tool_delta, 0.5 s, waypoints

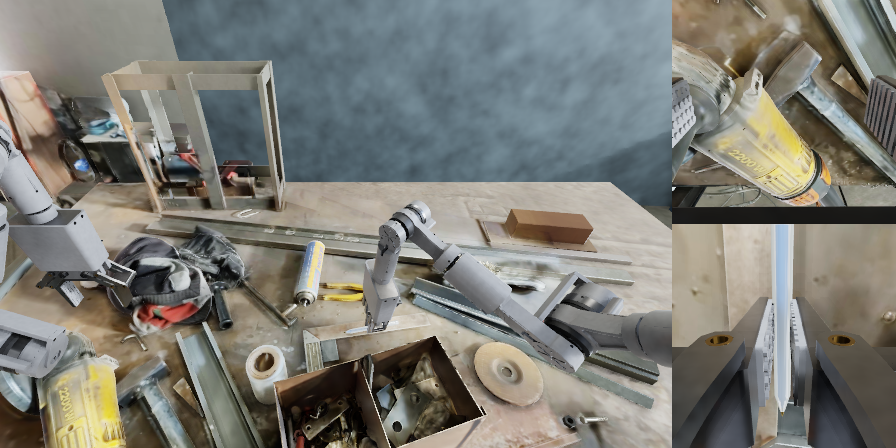R 87 672 447, -3 99 12, 21 12 -97, 8. L -428 484 369, -1 100 -1, 100 1 1, 81. Base. Camera 725, 0 63 78, 100 0 0

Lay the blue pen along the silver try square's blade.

R500504522500500505499 L500500500 B500500500
